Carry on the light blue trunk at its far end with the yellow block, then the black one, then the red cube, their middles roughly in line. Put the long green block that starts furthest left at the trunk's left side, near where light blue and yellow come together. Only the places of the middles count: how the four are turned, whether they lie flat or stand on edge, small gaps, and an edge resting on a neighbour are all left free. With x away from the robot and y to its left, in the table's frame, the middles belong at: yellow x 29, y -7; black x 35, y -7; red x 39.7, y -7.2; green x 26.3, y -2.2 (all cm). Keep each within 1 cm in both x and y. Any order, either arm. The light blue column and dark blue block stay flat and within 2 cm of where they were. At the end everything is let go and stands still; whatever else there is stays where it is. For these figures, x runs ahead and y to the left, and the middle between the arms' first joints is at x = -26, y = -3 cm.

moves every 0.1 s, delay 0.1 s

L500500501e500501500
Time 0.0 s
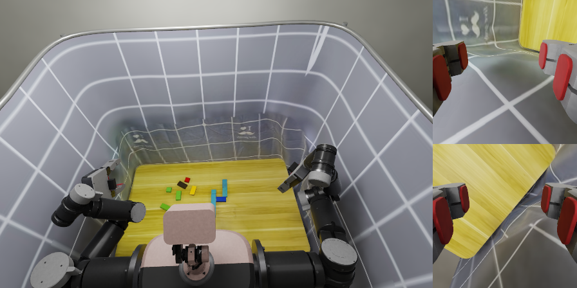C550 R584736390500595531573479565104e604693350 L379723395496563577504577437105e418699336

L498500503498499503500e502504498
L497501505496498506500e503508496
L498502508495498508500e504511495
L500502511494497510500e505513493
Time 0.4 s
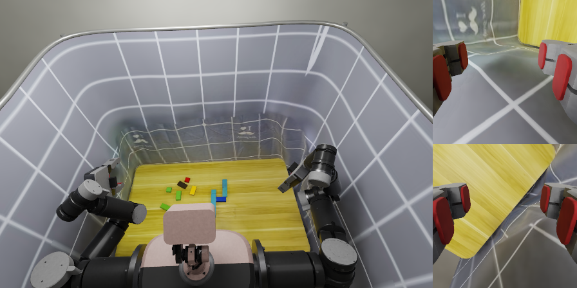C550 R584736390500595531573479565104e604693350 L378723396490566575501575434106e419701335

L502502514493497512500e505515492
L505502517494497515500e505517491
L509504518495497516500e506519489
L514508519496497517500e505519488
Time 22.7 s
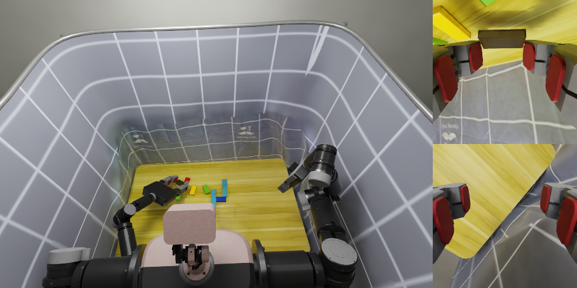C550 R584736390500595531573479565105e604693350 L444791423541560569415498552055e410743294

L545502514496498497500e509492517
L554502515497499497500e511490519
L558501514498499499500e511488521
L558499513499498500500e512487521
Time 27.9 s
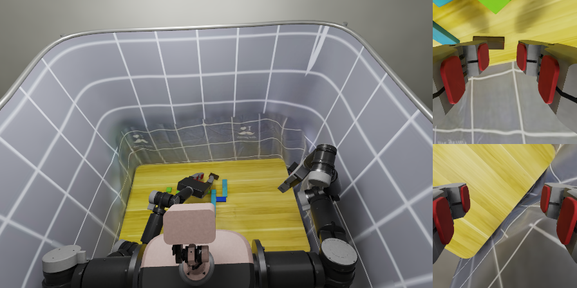C550 R584736390500595531573479565105e604693350 L478790428527566570408496539045e420736306

L461502473494491501500e501507479
L464502476495491501500e501505483
L473501481496493501500e501503486
L483501488497496500500e501502492
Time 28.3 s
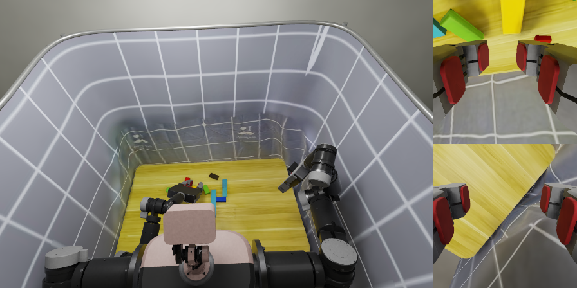C550 R584736390500595531573479565105e604693350 L463790417517572567404497527046e420739298

L494499496e500501496
L499500499
hold
hold
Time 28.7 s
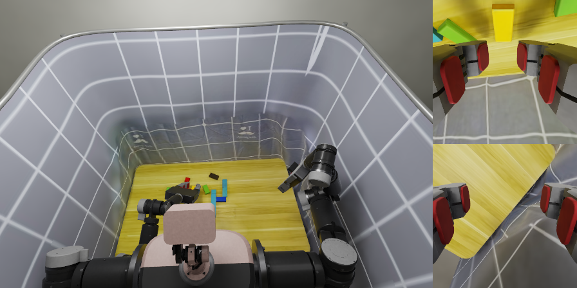C550 R584736390500595531573479565105e604693350 L460791415515573566403498524046e421739296

hold
hold
hold
hold
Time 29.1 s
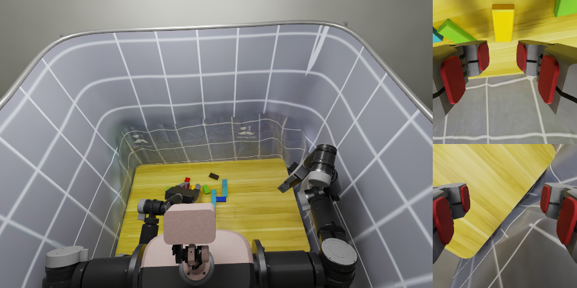C550 R584736390500595531573479565105e604693350 L460791415515573566403498524045e421739296

hold
hold
hold
L500508500e498502497
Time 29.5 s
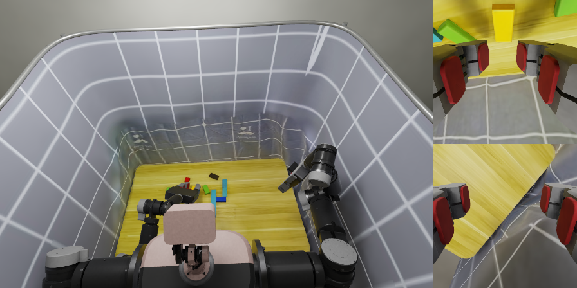C550 R584736390500595531573479565105e604693350 L460791415515573566403498524046e421739296

L500524500e494505494
L499529499e492506494
L498516498e496504497
L499503499
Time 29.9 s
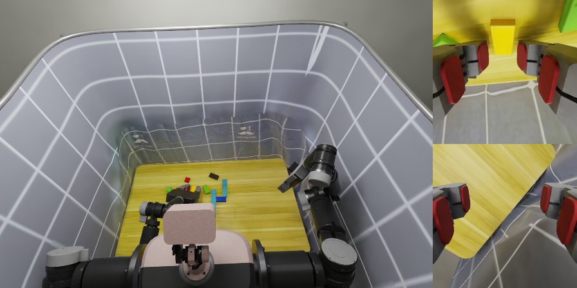C550 R584736390500595531573479565105e604693350 L460798415515573566403498525046e419740294

hold
hold
hold
hold
hold
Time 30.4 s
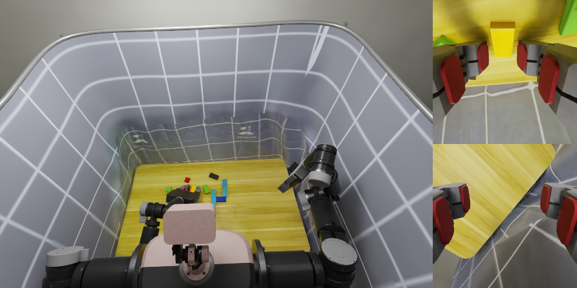C550 R584736390500595531573479565105e604693350 L460798415515573566403498524046e419741294

L500500500500500501483
L500500500500500501483
hold
Le492504504
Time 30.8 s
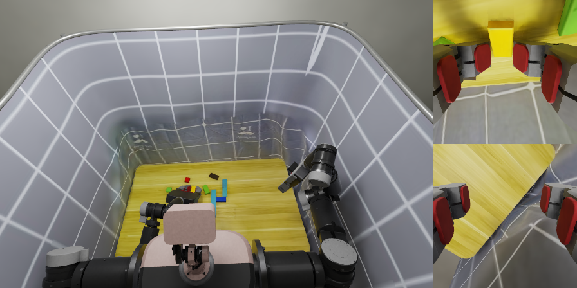C550 R584736390500595531573479565105e604693350 L459799414515573566403497524026e419741294

Le491504506
hold
L500494500
L501488500
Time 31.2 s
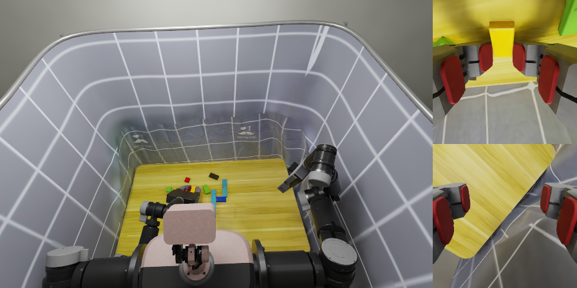C550 R584736390500595531573479565105e604693350 L460799414515573566403497525028e417741295

L501485500
L500486500e493502509
L500486500e491502511
L499490501
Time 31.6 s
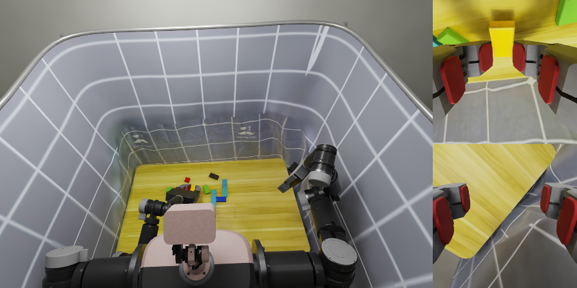C550 R584736390500595531573479565105e604693350 L460794414515574566403497524028e418740297

L500496501
hold
hold
hold
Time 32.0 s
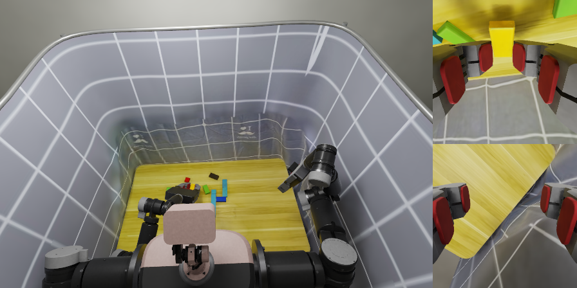C550 R584736390500595531573479565105e604693350 L459791414514574566403497525028e417740299

hold
hold
hold
hold
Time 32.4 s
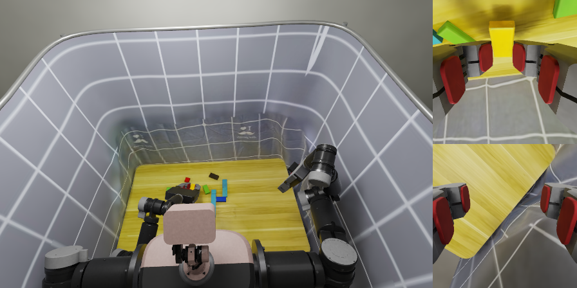C550 R584736390500595531573479565105e604693350 L460791414514574566403497524028e417740299

L505502502500503500500e499500503
L518506507499511501500e498496514
L532508512497518502500e498490527
L538503515497520501500e499485534
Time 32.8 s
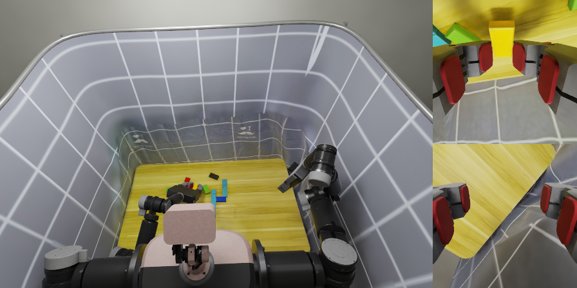C550 R584736390500595531573479565105e604693350 L464792415519574564405496532028e416740301

L535497514499518500500e498485530
L523495509500512499500e498489520
L508497504500505500500e499495508
hold
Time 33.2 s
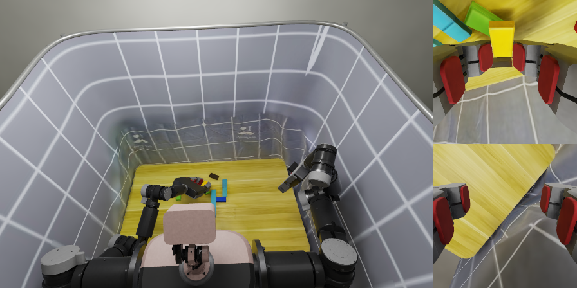C550 R584736390500595531573479565105e604693350 L478792421534576556417497556028e415734313

hold
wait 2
L504501501500502500500e499499502
L513502501500508500500e498494510
L523502502500514500500e497489518
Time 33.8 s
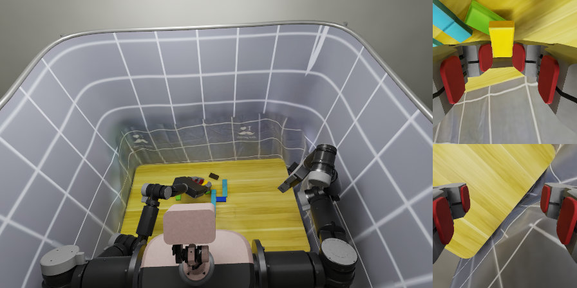C550 R584736390500595531573479565105e604693350 L479793421536576554419496559028e415733315

L528499504500517499500e496484523
L528495505501517498500e496482523
L522492505501513497500e496485519
L513494503501507498500e497490512
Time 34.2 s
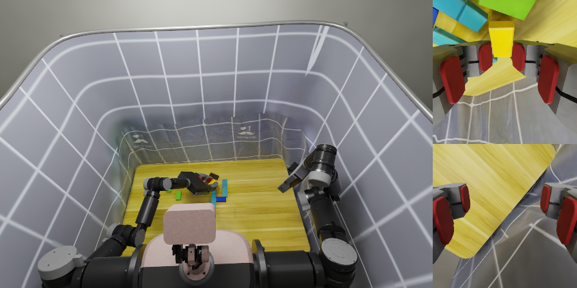C550 R584736390500595531573479565105e604693350 L490793422548575545434496575028e413728322

L505497501e499497504
hold
hold
hold
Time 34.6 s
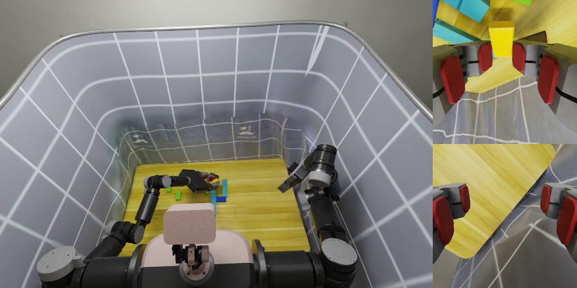C550 R584736390500595531573479565105e604693350 L493791423552574543439497579028e412726325

hold
L500508501e499500500
L500523500e498502499
L499527499e498503498
L499515498e499501499
L500503499
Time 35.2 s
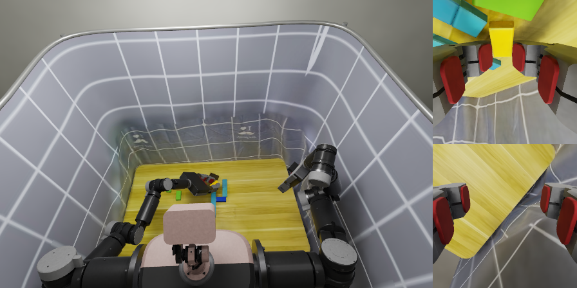C550 R584736390500595531573479565105e604693350 L493798423552574543439497579028e412727325

hold
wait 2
L500500500500500500513
L500500500500500500513
hold
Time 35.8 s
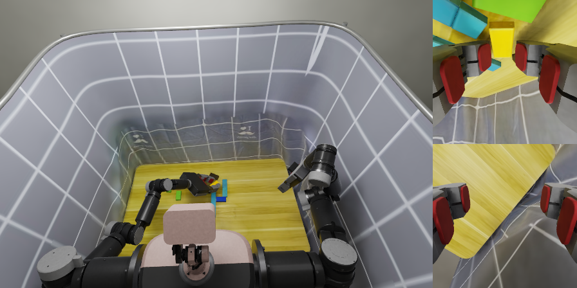C550 R584736390500595531573479565105e604693350 L493799423552574543439497579035e412727325

hold
L500493500
L500488500
L500486501
